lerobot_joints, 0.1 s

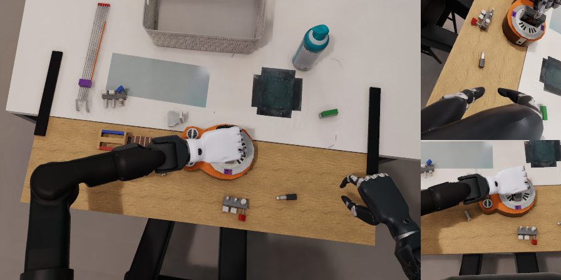R joints -22 -84 29 -10 4 -6 11, 395 -332 173, 6 53 -85, 91 31 26, 18, tips -16 97 167, -16 141 177, -33 104 137, -39 104 115, -53 104 115. L joints -75 24 -87 13 35 -5 3, 473 -63 93, 3 -15 -99, 5 -99 15, 22, tips 42 109 147, 41 160 145, 50 116 106, 63 116 91, 86 113 82. Camera 297 -33 1038, 20 3 -98, 14 -99 0
{"right_j1.pos": -21.8, "right_j2.pos": -84.4, "right_j3.pos": 28.7, "right_j4.pos": -10.4, "right_j5.pos": 4.3, "right_j6.pos": -6.1, "right_j7.pos": 11.2, "right_grip.pos": 28, "right_thumb_x.pos": -16.1, "right_thumb_y.pos": 96.8, "right_thumb_z.pos": 166.6, "right_index_x.pos": -15.5, "right_index_y.pos": 141.0, "right_index_z.pos": 176.8, "right_middle_x.pos": -33.4, "right_middle_y.pos": 104.2, "right_middle_z.pos": 136.6, "right_ring_x.pos": -39.0, "right_ring_y.pos": 104.4, "right_ring_z.pos": 115.4, "right_little_x.pos": -53.4, "right_little_y.pos": 104.1, "right_little_z.pos": 114.8, "left_j1.pos": -75.3, "left_j2.pos": 24.1, "left_j3.pos": -87.2, "left_j4.pos": 12.8, "left_j5.pos": 35.3, "left_j6.pos": -5.3, "left_j7.pos": 3.2, "left_grip.pos": 36, "left_thumb_x.pos": 41.5, "left_thumb_y.pos": 109.2, "left_thumb_z.pos": 147.2, "left_index_x.pos": 41.1, "left_index_y.pos": 159.6, "left_index_z.pos": 145.0, "left_middle_x.pos": 50.0, "left_middle_y.pos": 116.5, "left_middle_z.pos": 106.4, "left_ring_x.pos": 62.6, "left_ring_y.pos": 115.8, "left_ring_z.pos": 91.1, "left_little_x.pos": 85.6, "left_little_y.pos": 113.3, "left_little_z.pos": 82.1}

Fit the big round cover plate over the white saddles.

{"right_j1.pos": -21.8, "right_j2.pos": -84.4, "right_j3.pos": 28.7, "right_j4.pos": -10.4, "right_j5.pos": 4.3, "right_j6.pos": -6.1, "right_j7.pos": 11.2, "right_grip.pos": 32, "right_thumb_x.pos": -16.0, "right_thumb_y.pos": 97.3, "right_thumb_z.pos": 166.4, "right_index_x.pos": -15.5, "right_index_y.pos": 140.8, "right_index_z.pos": 176.8, "right_middle_x.pos": -33.4, "right_middle_y.pos": 104.2, "right_middle_z.pos": 136.6, "right_ring_x.pos": -38.9, "right_ring_y.pos": 104.4, "right_ring_z.pos": 115.3, "right_little_x.pos": -53.4, "right_little_y.pos": 104.1, "right_little_z.pos": 114.8, "left_j1.pos": -75.5, "left_j2.pos": 24.3, "left_j3.pos": -87.5, "left_j4.pos": 12.7, "left_j5.pos": 35.0, "left_j6.pos": -5.7, "left_j7.pos": 2.9, "left_grip.pos": 0, "left_thumb_x.pos": 41.5, "left_thumb_y.pos": 109.0, "left_thumb_z.pos": 147.3, "left_index_x.pos": 41.1, "left_index_y.pos": 159.5, "left_index_z.pos": 145.0, "left_middle_x.pos": 50.0, "left_middle_y.pos": 116.5, "left_middle_z.pos": 106.4, "left_ring_x.pos": 62.6, "left_ring_y.pos": 115.8, "left_ring_z.pos": 91.1, "left_little_x.pos": 85.5, "left_little_y.pos": 113.3, "left_little_z.pos": 82.0}
